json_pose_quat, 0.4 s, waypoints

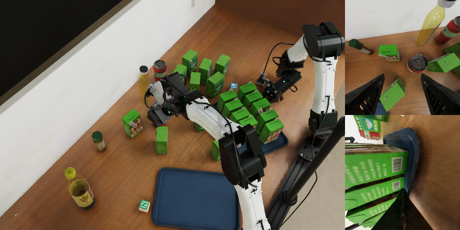R 251 -304 20, 34 81 -48, -17 -44 -88, 0. L 517 56 160, 63 -4 -78, -11 -99 -4, 77. Camera 78 580 1101, 33 -47 -82, -82 -58 0
{"right": {"position": [0.251, -0.304, 0.020], "rotation": [0.501, -0.844, 0.164, -0.103], "gripper": 0.000}, "left": {"position": [0.517, 0.056, 0.160], "rotation": [0.001, 0.941, -0.059, 0.334], "gripper": 0.077}}

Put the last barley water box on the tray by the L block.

{"right": {"position": [0.240, -0.307, 0.010], "rotation": [0.479, -0.861, 0.152, -0.079]}, "left": {"position": [0.606, 0.095, 0.160], "rotation": [0.032, 0.935, -0.082, 0.344]}}
